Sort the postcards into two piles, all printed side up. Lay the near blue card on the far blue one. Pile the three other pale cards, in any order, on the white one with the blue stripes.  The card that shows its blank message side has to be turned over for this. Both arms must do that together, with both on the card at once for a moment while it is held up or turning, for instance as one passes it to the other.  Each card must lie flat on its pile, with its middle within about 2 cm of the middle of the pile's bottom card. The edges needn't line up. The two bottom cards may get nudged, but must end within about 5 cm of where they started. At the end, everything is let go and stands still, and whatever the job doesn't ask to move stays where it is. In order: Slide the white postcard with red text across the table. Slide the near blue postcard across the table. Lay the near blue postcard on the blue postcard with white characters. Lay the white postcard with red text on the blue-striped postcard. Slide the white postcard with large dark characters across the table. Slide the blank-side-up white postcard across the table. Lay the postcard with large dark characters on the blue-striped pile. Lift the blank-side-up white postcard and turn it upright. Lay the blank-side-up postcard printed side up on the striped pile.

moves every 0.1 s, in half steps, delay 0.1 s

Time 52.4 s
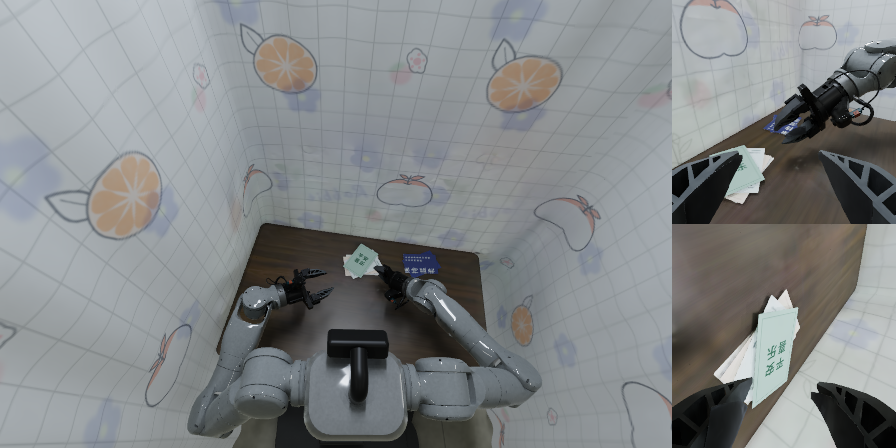C556 R544786385443555561449418525050e623736279 L498758363589522540541500409059e418755262

L522534555493496517491
L522534553491498515493
L522536555491498515491
L522536557493498517493
L524534557493498515491
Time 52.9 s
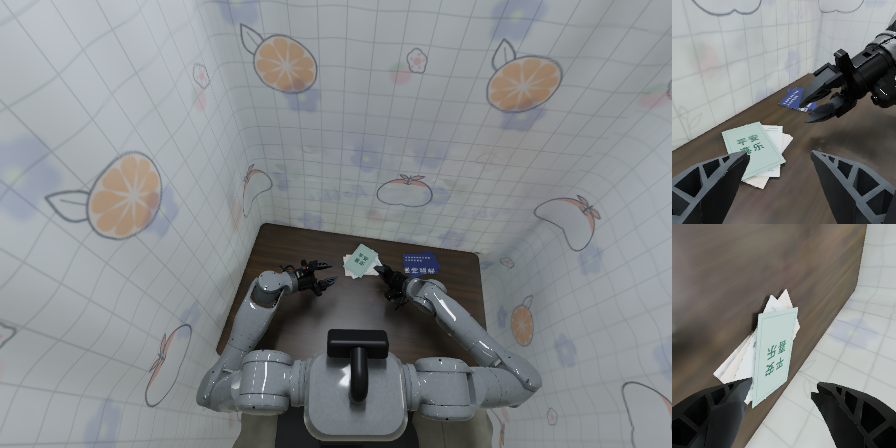C556 R544786385443555561449418525050e623736279 L502768377583538540544498410046e419758278

L522532557493496515493
L522534555493496515490
L522534555493498515493
L522536557491496517491
L522534557491496517493
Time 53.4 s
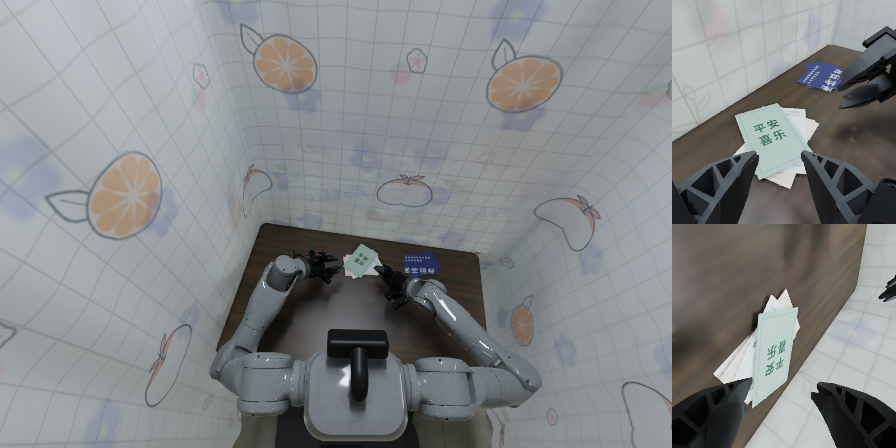C556 R544786385443555561449418525050e623736279 L507777391575553540548499412031e425758294

L522534555491498515490
L520536557491496515493
L522536555493496515491
L522534555493498517493
L520536557491496517491
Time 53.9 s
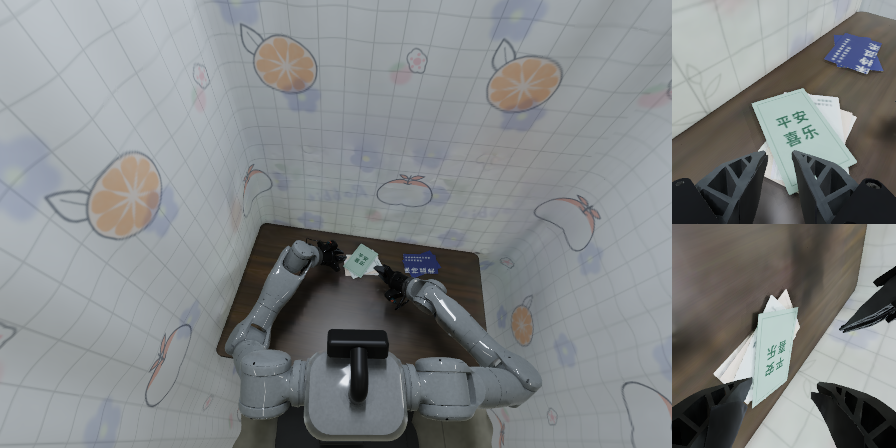C556 R544786385443555561449418525050e623736279 L512787405565565538551499414017e435755310

L520534557491496515494
L520536555491496517495
L516536555491496517500
L517538547493498513493
L515540539495498508500
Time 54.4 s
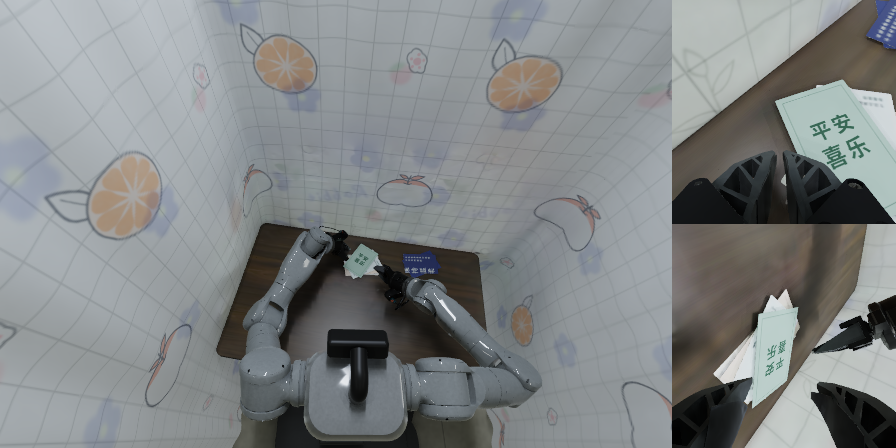C556 R544786385443555561449418525050e623736279 L518796418554576535554500416003e447749324

L512542523496498506500
L509540511
L504528504
L500514502
L502504498
